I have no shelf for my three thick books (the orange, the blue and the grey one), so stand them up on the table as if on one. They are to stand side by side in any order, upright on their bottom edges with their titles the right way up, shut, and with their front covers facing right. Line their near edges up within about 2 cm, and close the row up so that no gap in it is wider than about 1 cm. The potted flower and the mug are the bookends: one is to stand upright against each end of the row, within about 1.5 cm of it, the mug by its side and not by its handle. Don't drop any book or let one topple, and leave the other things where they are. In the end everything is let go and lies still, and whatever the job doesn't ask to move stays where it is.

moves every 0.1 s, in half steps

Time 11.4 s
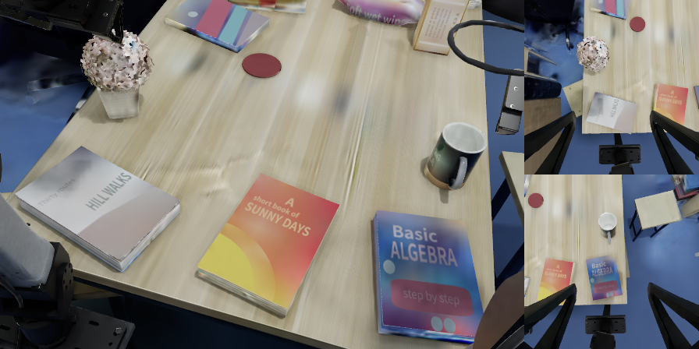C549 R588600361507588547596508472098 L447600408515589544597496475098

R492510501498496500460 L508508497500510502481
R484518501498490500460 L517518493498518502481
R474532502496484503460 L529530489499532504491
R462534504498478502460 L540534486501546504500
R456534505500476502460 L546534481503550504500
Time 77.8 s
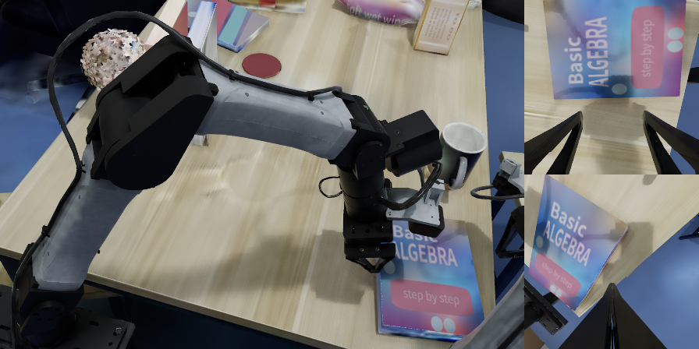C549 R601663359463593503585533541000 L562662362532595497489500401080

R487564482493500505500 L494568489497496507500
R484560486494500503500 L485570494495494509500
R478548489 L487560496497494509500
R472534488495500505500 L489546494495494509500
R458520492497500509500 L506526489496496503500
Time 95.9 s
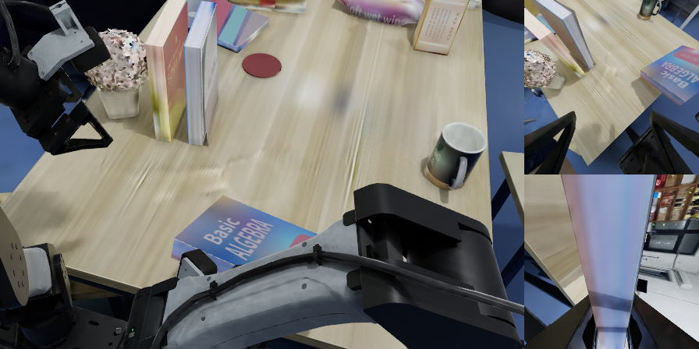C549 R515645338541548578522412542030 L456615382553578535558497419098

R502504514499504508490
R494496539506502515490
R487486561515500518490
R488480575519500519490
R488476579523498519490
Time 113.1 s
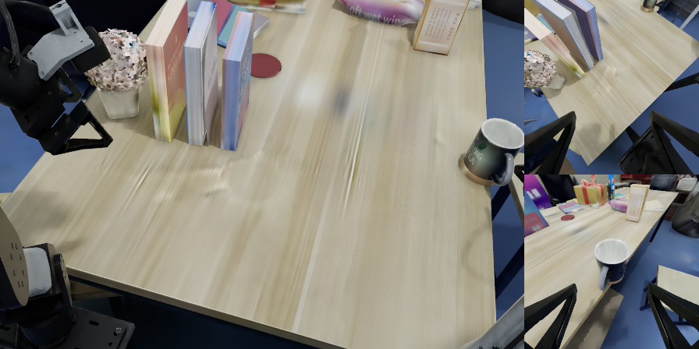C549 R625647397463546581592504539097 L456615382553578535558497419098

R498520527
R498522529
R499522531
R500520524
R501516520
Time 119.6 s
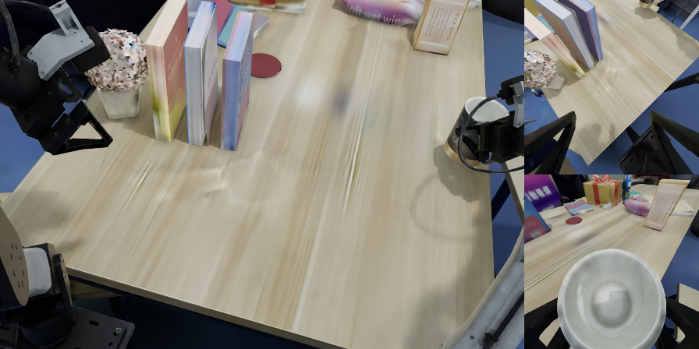C549 R604651423453548575586505550079 L456615382553578535558497419098

R405506511500472498490
R407506511500472498490
R434506504500480498490
R436504504502480498490
R432504507502478500490
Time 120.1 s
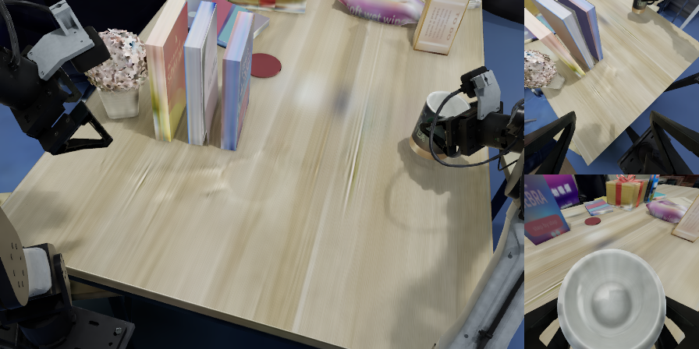C549 R588652426443548567578506562079 L456615382553578535558497419098

R416506509500476500490
R432504507500480500490
R431504509502478500490
R431504511502478500490
R421506514502476500490
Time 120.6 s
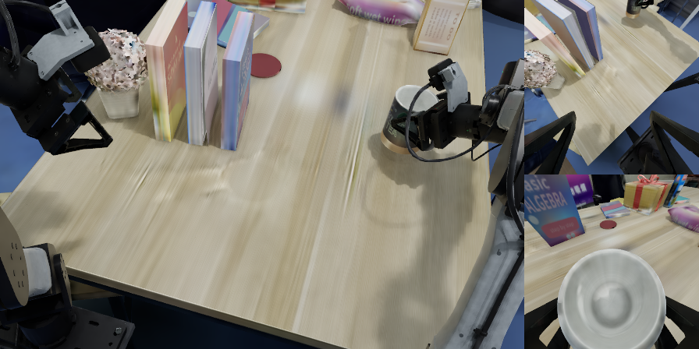C549 R574651428435548559569505572079 L456615382553578535558497419098

R436512508500480500490
R432518507498478500490
R431518509498478500490
R421516513500476500490
R434516508500480500490
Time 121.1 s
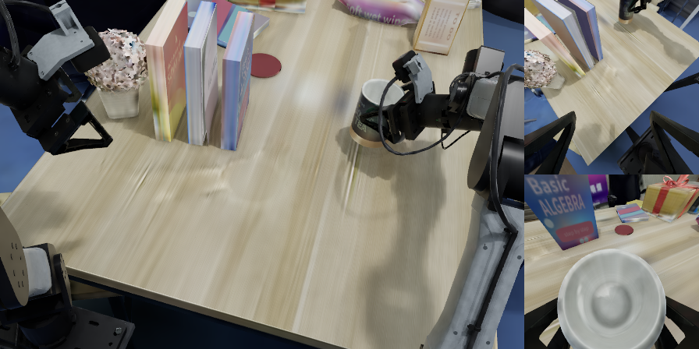C549 R558651430427548550559505581079 L456615382553578535558497419098

R432516507498478500490
R431516509498478500490
R421516513500476500490
R436514506500480502490
R434514504500480502490
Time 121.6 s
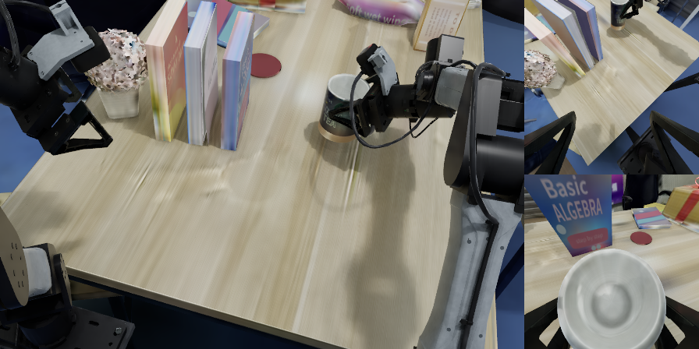C549 R544651432422548540548505588079 L456615382553578535558497419098

R430516505500478502490
R421516511500476500490
R434516504500480502490
R432516503500480502490
R430516505498480502490
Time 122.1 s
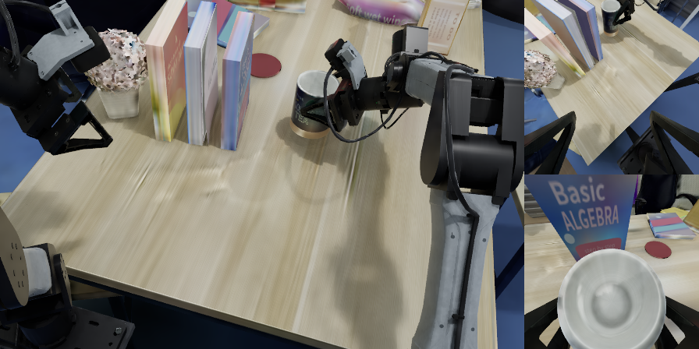C549 R530652434417547530537505593079 L456615382553578535558497419098

R434514508500482500490
R428520505498480502490
R426524504498482502490
R438532502498486500490
R447538500496488501490
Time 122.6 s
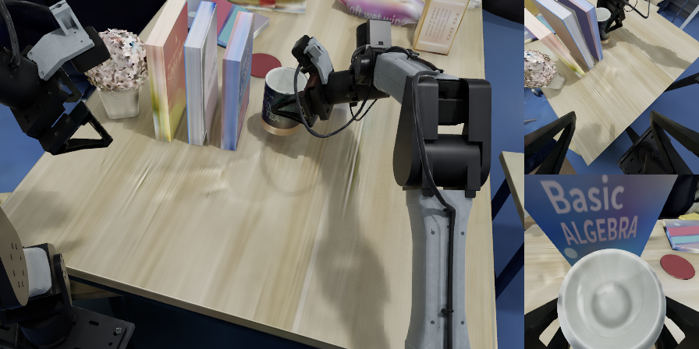C549 R516654436414547521527505596079 L456615382553578535558497419098

R464538502496494501490
R478536501
R465528499498496502490
R450526494496494503490
R438528490492494503490
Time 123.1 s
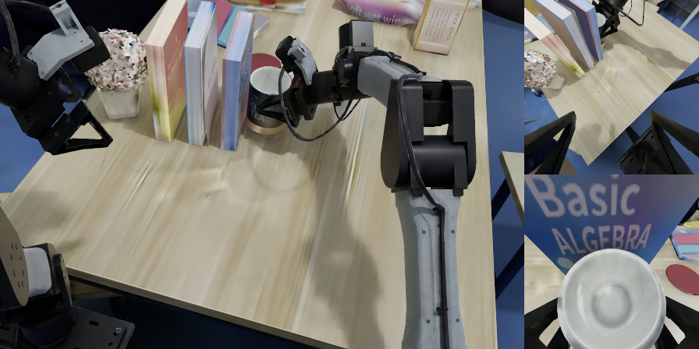C549 R509655437413545520523501597079 L456615382553578535558497419098

R434528490490494502490
R434526492490494502490
R424524492490494502490
R417518489492492503490
R415514487492492503490
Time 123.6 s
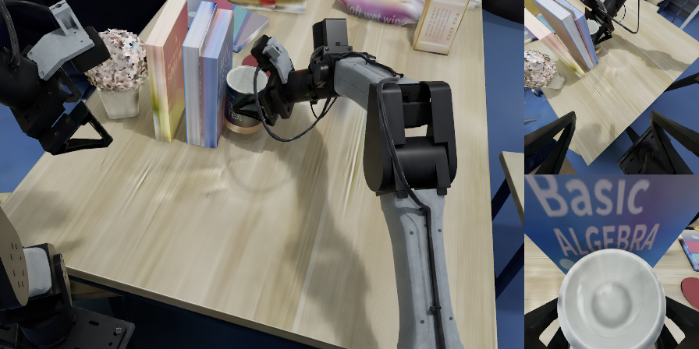C549 R499655438412545518522503598079 L456615382553578535558497419098

R413510485493490505490
R404508481495488505490
R395506478495486507490
R393506474495484507490
R397506476495486505490
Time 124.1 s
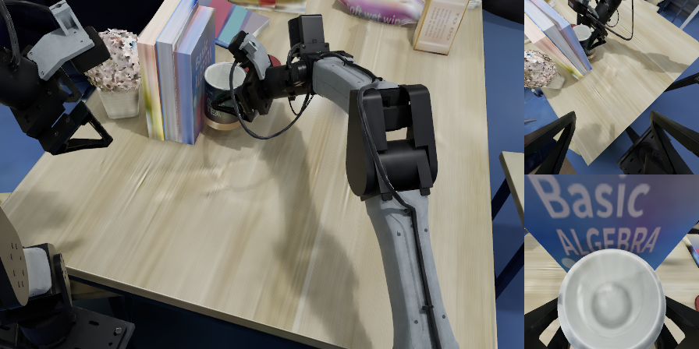C549 R489655439412544518521503598079 L456615382553578535558497419098

R397506476497486505490
R407506476497488505490
R417508475497488505490
R433514472494488503490
R443522473496488503490
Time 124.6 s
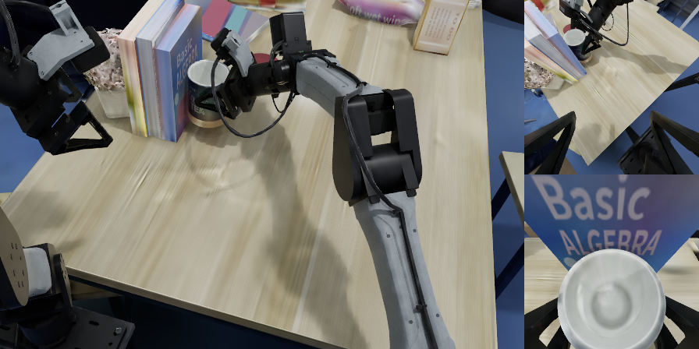C549 R482654440412544518521504598079 L456615382553578535558497419098

R458530480496492499490
R469538485493494497490
R476542488493498497490
R482546491495500495490
R487548492493500493490
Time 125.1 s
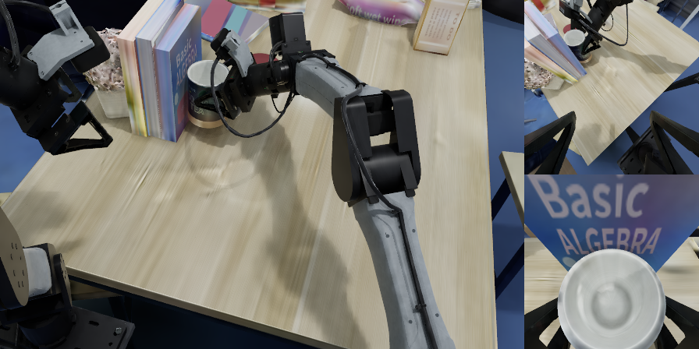C549 R482655440412544518522504598079 L456615382553578535558497419098

R491552493495502493490
R493552497495502493490
R500552498494504491490
R502554500493504491490
R504552499493504491490
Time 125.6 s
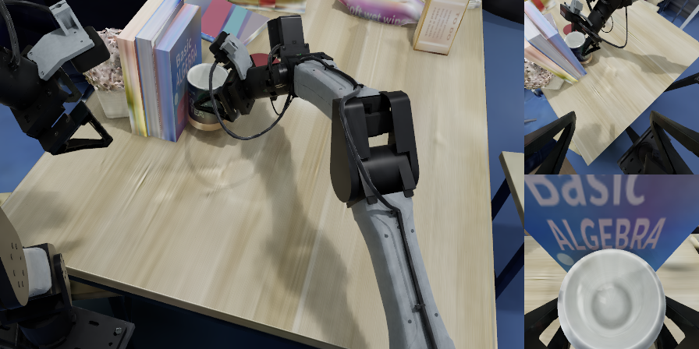C549 R482657440413546518523505597079 L456615382553578535558497419098

R504546499495504493490
R504536499495504493490
R504532497495502495490
R504532497495502495490
R502532498495502495490
R502530498495502495490
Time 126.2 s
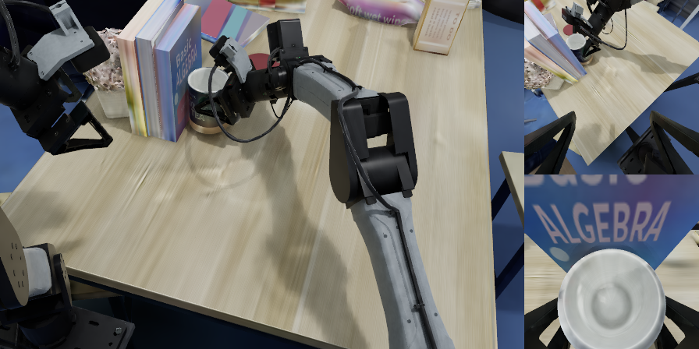C549 R482660441414547519524505597079 L456615382553578535558497419098

R502526498
R501516496
R501516496
R504522497499502496490
R506528497499502494490
R507526495499502494521
R509526494497504494521
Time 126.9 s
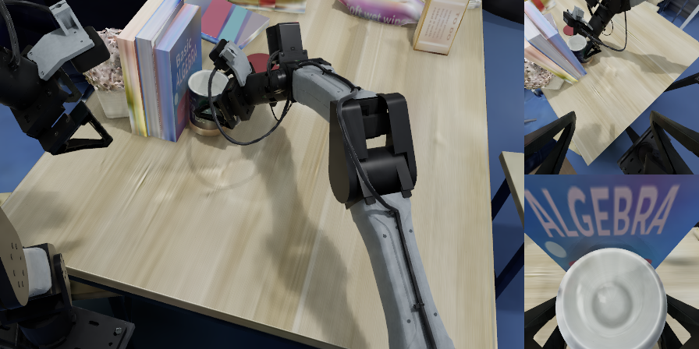C549 R482662440414548518524506597091 L456615382553578535558497419098

R510520496497504494513
R510508498
R524494496
R539486492
R565458488
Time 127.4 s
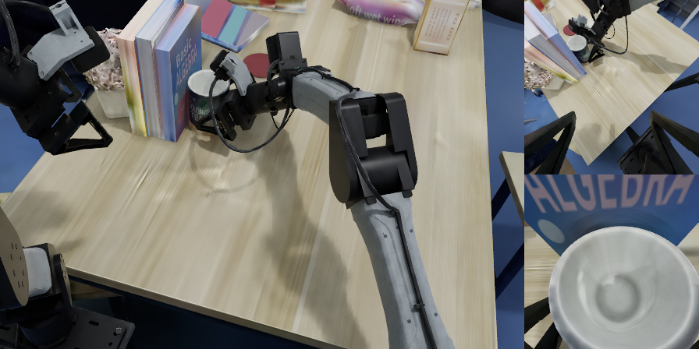C549 R484666438415550516524509597098 L456615382553578535558497419098

R583426485508502499500
R595390487508502501500
R593364489511500502500
R562388492515498504500
R530422499517498503500
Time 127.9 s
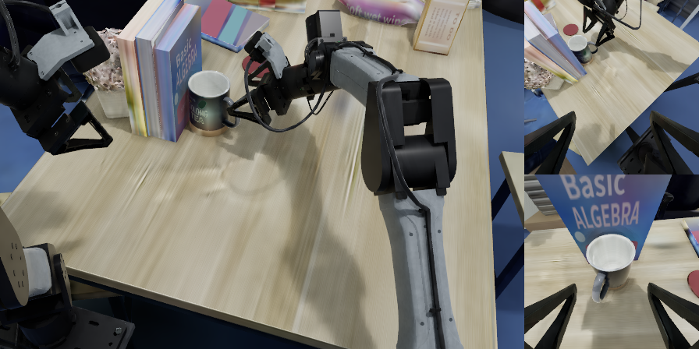C549 R499652435416551518526509596098 L456615382553578535558497419098

R514456500511498502500
R510474496506498501500
R510474498
R510474498
R506474499
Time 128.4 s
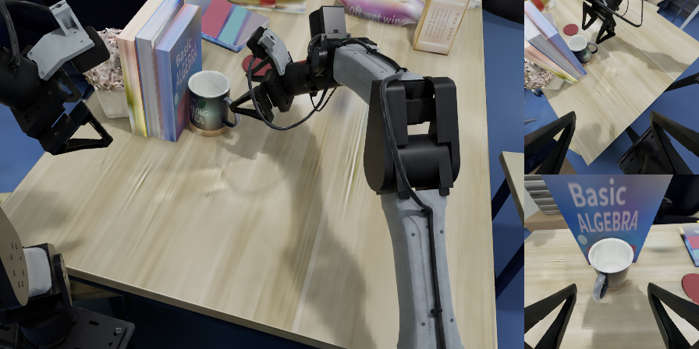C549 R499651435415550518525507597098 L456615382553578535558497419098

R504476499
R504482499
R504492499
R504502499
R504508499
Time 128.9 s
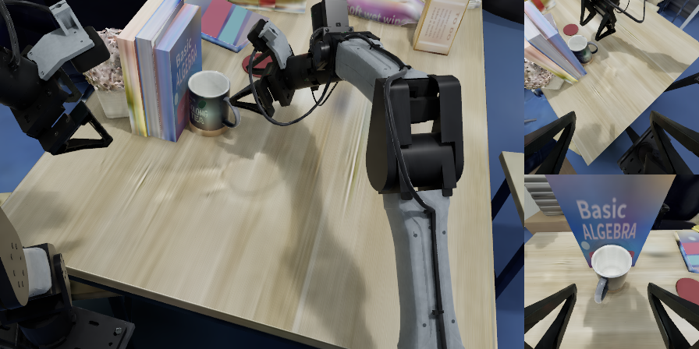C549 R499647435415549519524505597098 L456615382553578535558497419098

R504508499
R504506499
R502504500
R502504500
hold
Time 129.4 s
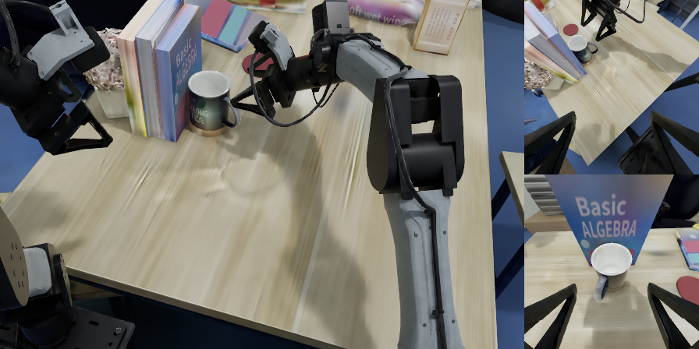C549 R499648435415550519525505597098 L456615382553578535558497419098

hold
hold
hold
hold
hold
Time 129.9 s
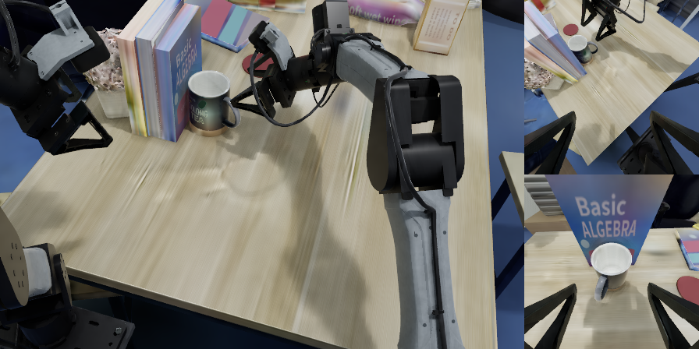C549 R499648435415550519525505597098 L456615382553578535558497419098

hold
hold
hold
hold
hold
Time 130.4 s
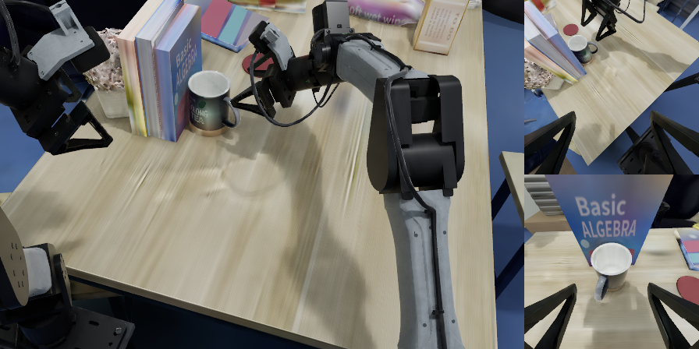C549 R500648435415550519525505597098 L456615382553578535558497419098

done
